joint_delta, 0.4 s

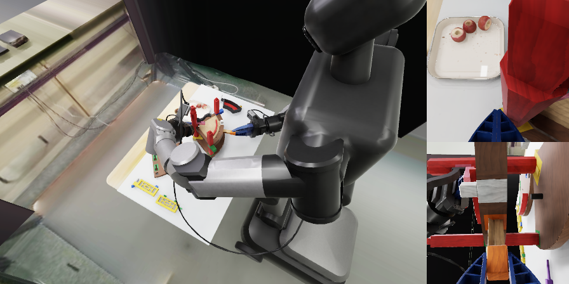R joints 2 -35 54 -69 -22 -56 -3, 267 -89 98, 76 65 0, 0 0 -100, 19. L joints -69 34 -78 -46 -41 -48 2, 474 -5 134, 5 -74 -67, -100 -7 0, 0. Camera 104 436 910, 24 -45 -86, -88 -47 0

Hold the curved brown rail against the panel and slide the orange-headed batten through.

R479508497504496520507481
